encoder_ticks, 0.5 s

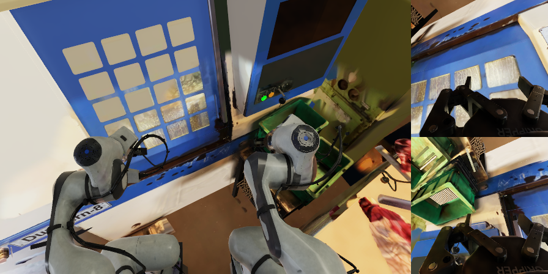R joints -3 -64 -7 -160 -3 127 -8, 351 -267 418, 51 -1 -86, 0 100 -1, 88. L joints 2 -62 8 -160 5 127 4, 355 268 405, 49 1 -87, 0 100 2, 88. Camera -101 -21 1164, 55 -1 -83, -7 -100 -3
2012,1322,1964,233,2011,3489,1956,88,2069,1339,2138,227,2110,3496,2099,88

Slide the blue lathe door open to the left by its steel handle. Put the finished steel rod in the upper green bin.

2016,1410,1957,218,2004,3584,1943,40,2038,1368,2072,250,2072,3529,2033,52
